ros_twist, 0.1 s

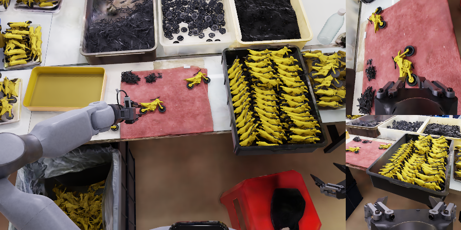R 295 -447 207, 74 31 -59, 39 -92 0, 90. L 610 169 65, 48 -37 -79, -86 -1 -52, 26. Camera 21 28 1145, 46 1 -89, -2 -100 -2

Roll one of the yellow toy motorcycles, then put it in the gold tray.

right_twist: {linear: {x: 0.000, y: 0.000, z: 0.000}, angular: {x: 0.00, y: 0.00, z: 0.00}}
right_gripper: {position: 0.090}
left_twist: {linear: {x: 0.042, y: -0.012, z: -0.014}, angular: {x: -0.01, y: 0.72, z: 0.12}}
left_gripper: {position: 0.038}
